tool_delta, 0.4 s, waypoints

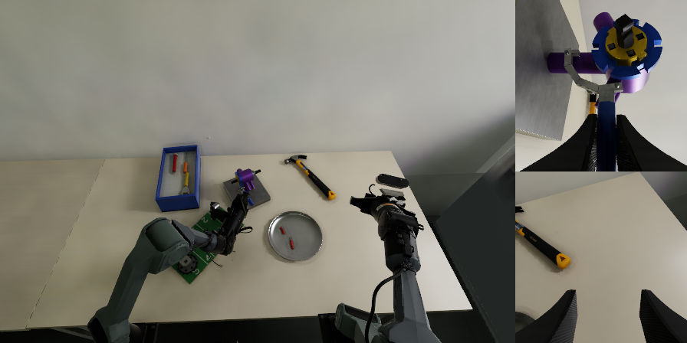R 349 630 414, 25 65 72, 94 1 -33, 47. L -48 793 542, 31 17 93, 10 -98 14, 13. Camera 895, 0 77 64, 100 0 0

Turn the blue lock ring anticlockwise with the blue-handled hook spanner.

R500500500500500500499 L501511505500500500487
